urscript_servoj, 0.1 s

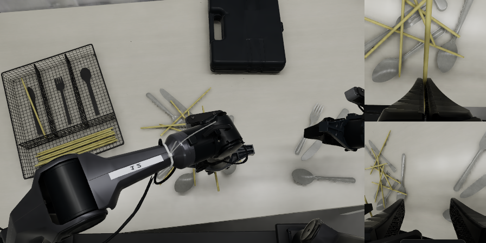R joints -38 85 -44 36 67 -49, 234 -331 145, 24 49 -83, -5 -85 -52, 59. L joints -64 121 -94 0 65 -73, 186 -91 101, 3 -5 -100, 14 -99 5, 4. Camera -2 0 849, 37 -3 -93, -3 -100 2
servoj([-0.6553, 1.4773, -0.7709, 0.6208, 1.1726, -0.8570]) # right
rq_move(104) # right
servoj([-1.1233, 2.1132, -1.6476, -0.0051, 1.1349, -1.2691]) # left
rq_move(245) # left

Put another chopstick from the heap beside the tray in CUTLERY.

rq_move(103) # right
servoj([-1.1246, 2.1025, -1.6493, -0.0022, 1.1415, -1.2723]) # left
rq_move(255) # left
